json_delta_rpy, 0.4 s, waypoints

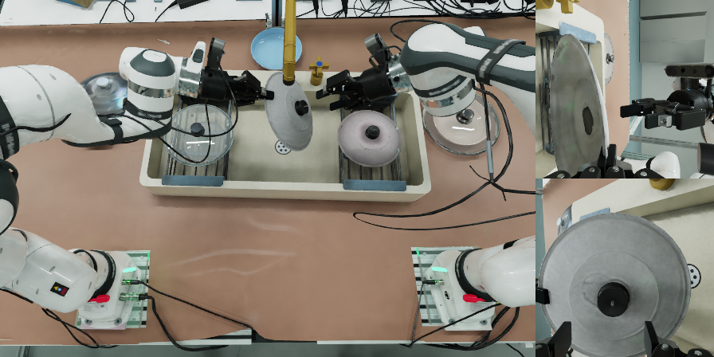R 421 -112 310, 5 77 -63, -4 -63 -78, 68. L 432 36 322, -4 -95 -30, -1 -30 95, 3. Camera -38 30 1035, 32 1 -95, 0 -100 -2

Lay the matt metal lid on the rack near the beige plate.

{"right": {"position": {"x": 7.6, "y": 35.6, "z": -29.4}, "rotation": {"roll": 0.3, "pitch": -0.9, "yaw": -0.1}, "grip": 0.75}, "left": {"position": {"x": 0.3, "y": 0.3, "z": 0.0}, "grip": 0.00}}
